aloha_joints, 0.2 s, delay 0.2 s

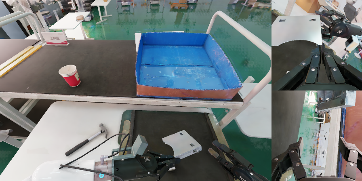R joints 12 -43 -6 35 -15 -79 -138, 409 -328 167, 85 51 -15, 10 12 99, 69. L joints -54 62 58 -66 40 49 -10, 356 -159 191, 14 -97 -18, -82 -21 52, 2. Camera 242 -20 696, 69 2 -72, -1 -100 -3
[-0.941, 1.084, 1.011, -1.144, 0.699, 0.859, -0.167, 0.02, 0.209, -0.745, -0.109, 0.617, -0.263, -1.373, -2.413, 0.72]

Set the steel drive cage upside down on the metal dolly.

[-0.850, 0.995, 0.991, -1.310, 0.822, 0.763, 0.042, 0.00, 0.209, -0.745, -0.109, 0.617, -0.263, -1.373, -2.413, 0.74]
